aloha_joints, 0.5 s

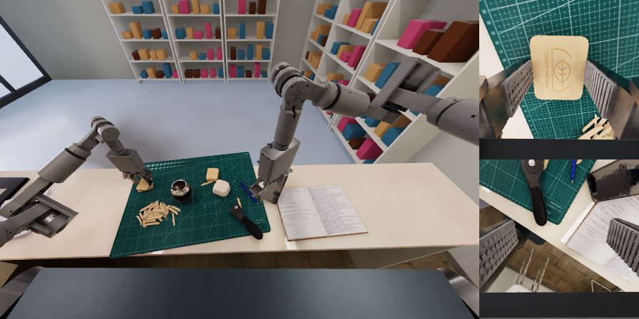R joints -13 81 38 -103 80 109 61, 334 -93 217, -1 1 -100, 62 -78 -1, 81. L joints 52 73 -73 -88 -45 110 -37, 486 444 38, -1 0 -100, -4 -100 0, 51. Torso joints 343. Base. Head 0 48. Camera 59 2 671, 67 0 -74, 0 -100 1
[0.899, 1.273, -1.283, -1.542, -0.788, 1.918, -0.641, 0.63, -0.228, 1.406, 0.669, -1.804, 1.405, 1.895, 1.057, 1.00, 0.343, 0.000, 0.000, 0.000, 0.000, 0.837]

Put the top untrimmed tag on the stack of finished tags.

[0.906, 1.276, -1.279, -1.536, -0.783, 1.908, -0.637, 0.61, -0.228, 1.406, 0.669, -1.804, 1.405, 1.895, 1.057, 1.00, 0.343, 0.000, 0.000, -0.001, 0.000, 0.837]
